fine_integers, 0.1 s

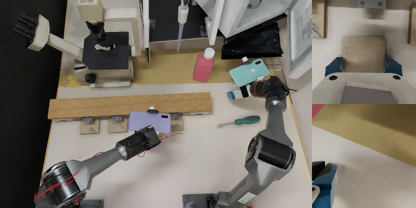R 452 -404 35, 43 14 -89, 35 -94 2, 3. L 263 -14 14, 28 1 -96, 6 -100 1, 73. Camera 31 -43 973, 38 -2 -92, -4 -100 1
45221,-40443,3527,-29527,-5360,-7097,268,26267,-1381,1369,-31081,-958,-4373,7332

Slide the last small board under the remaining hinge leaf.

45178,-38246,8720,-29286,-5890,-7410,0,30093,-1820,1380,-31090,-544,-4280,7052
